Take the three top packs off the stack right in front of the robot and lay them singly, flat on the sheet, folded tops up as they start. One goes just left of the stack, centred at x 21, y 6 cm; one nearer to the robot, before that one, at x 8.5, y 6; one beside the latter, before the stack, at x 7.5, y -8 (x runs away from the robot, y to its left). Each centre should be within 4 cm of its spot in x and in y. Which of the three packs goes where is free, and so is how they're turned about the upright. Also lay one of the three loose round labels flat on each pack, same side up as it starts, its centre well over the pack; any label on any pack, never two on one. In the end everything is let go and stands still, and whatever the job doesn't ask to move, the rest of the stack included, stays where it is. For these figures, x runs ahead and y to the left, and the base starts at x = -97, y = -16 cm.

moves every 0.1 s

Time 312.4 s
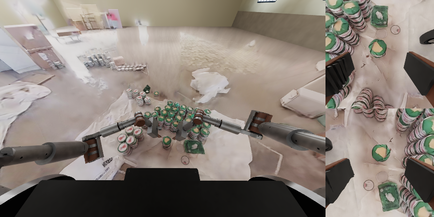C548 R528687342459591511527500596072e632615311 L498687347550586498498499400072e396629306 E500548

R500518500e499518500 L500518500e500518500
R500518500e499518500 L500518500e500518500
R500518500e499518500 L500518500e500518500
R500518500e499518500 L500518500e499518500
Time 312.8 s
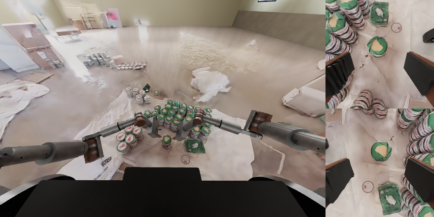C548 R528687342459591511527500596072e632615311 L498687347550586498498499400072e396629306 E500548

R500518500e499518500 L500518500e499518500
R500518500e499518500 L500518500e500518500
R500518500e499518500 L500518500e500519499
R500518500e499518501 L500518500e500519500
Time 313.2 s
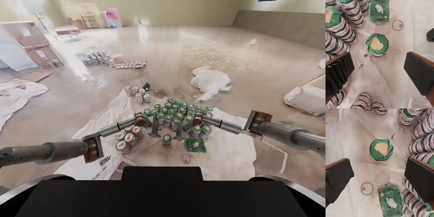C548 R528687342459591511527500596072e632615311 L497687347550586498498499400072e396629306 E500548

R500518500e499518501 L500518500e499518500
R500519500e499518500 L500518500e499518500
R500518499e499518500 L500518500e500518500
R500518500e499518500 L500518500e500518500
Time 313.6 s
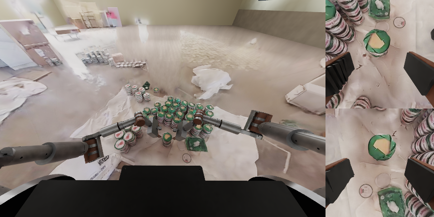C548 R528687342459591511527500596072e632615311 L497687347550586498498499400072e396629306 E500548

R500518500e499518500 L500518500e500518500
R500518500e499518500 L500518500e500518500
R500518500e499518500 L500518500e500518500
R500512500e499512500 L500513500e500512500
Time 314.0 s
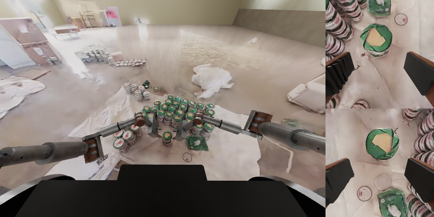C548 R528687342459591511527500596072e632615311 L497687347550587498498499400072e396629306 E500548

R500506500e499506501 L500506500e500506500
R500503500e499503501 L500503500e499504500
R500503500e499504501 L500503500e499504500
R500503500e499504502 L500503500e499505501
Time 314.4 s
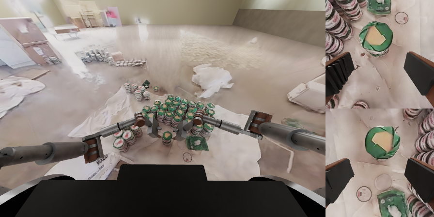C548 R528688342459591511527500596072e632615311 L497688347550587498498499400072e396630306 E500548

R500503500e500504502 L500503500e499506501
R500503500e500505502 L500503500e498506502
R500504500e499505501 L500503500e499505501
R500503500e499503501 L499503500e499504500
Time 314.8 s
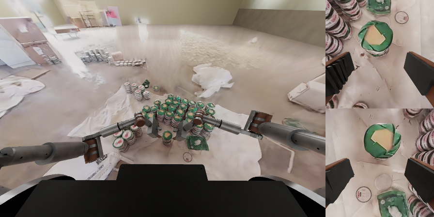C548 R528688342460591511527500596072e632615311 L497688347550587498498500400072e396630306 E500548

R500502500e499503501 L500503500e499504500
R499502500e499504501 L500503500e499505501
R499503500e499505502 L500503501e499506501
R500504500e500504501 L500503500e499505500
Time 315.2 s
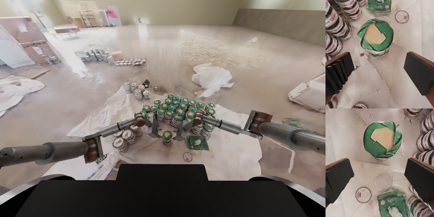C548 R528688342460591511527500596072e632615311 L497688347550586498498500400072e396629306 E500548

R500503500e500503501 L500502500e499503500
R500503500e500503501 L500503500e499504500
R501503500e500504501 L500503500e499505501
Re500503502 Le499504501
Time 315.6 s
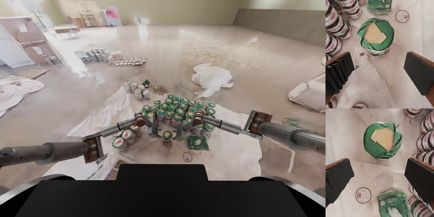C548 R528688342459591511527500596072e632615311 L497688347550587498498499400072e396629306 E500548

Re500503502 Le499504501
Re500503502 Le499504502
Re500502503 Le498504502
Re500502503 Le498504502
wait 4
R499508501 L502509501
R498515503 L504517502
R496526504 L507528503
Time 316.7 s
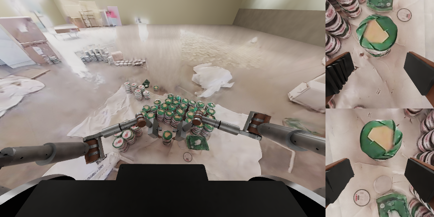C548 R527692344459590512527500596072e630617310 L499693348550586499498500400072e398630305 E500548

R495534505 L509536504
R494529502 L509530502
R493522501 L509522501500499500500
R493514501 L507514500
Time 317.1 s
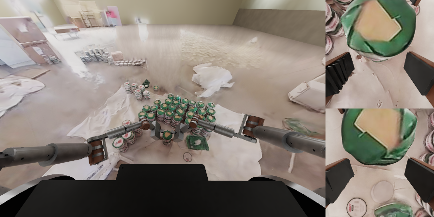C548 R525703345459591511527500596072e625620308 L502705349550586499499500400072e403630304 E500548

R495509501 L505509499
R497503500500500499478 L502504500500500500479
R499500499500500499478 L501500500500500500479
R500498500500500500492 L500498500500500500492
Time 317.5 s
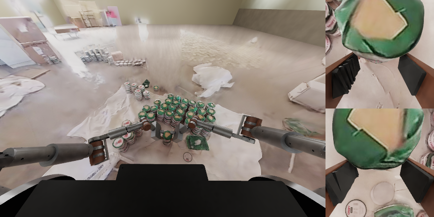C548 R525705346460591512527500596059e624621307 L503706349550587499499500400054e405630303 E500548

R500498500500500500492 L500497500
R499497501500500500492 L502497500
R497496501 L503496500
R496492501 L504492500
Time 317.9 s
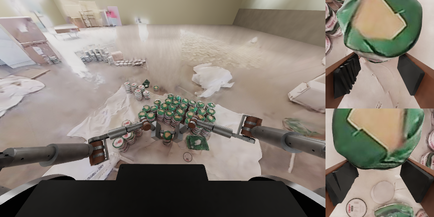C548 R525704345461592511527500596059e624621308 L503705349549587499499500400053e405630303 E500548

R496487501 L504488500
R497484501 L503485500
R498484500 L502484500
R498490500 L502490500
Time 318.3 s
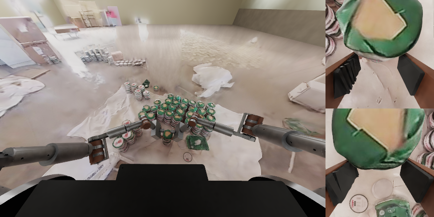C548 R525699345462592511527500596059e624619309 L503700349549587499498500400053e404630304 E500548

R498497501 L501496501
L501499500
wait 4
R498500490 L501501491
R497501481 L500502482
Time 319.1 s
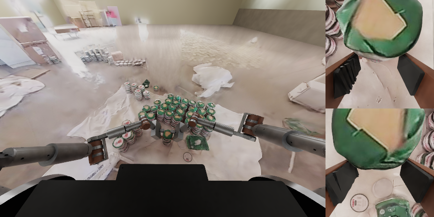C548 R525699343462592511527499596059e625619309 L503700347549587500498500400053e403631302 E500548

R496503466 L498503465
R495505454 L497505452
R494507449 L497507449e491525459
R494507449 L498508449e495524455
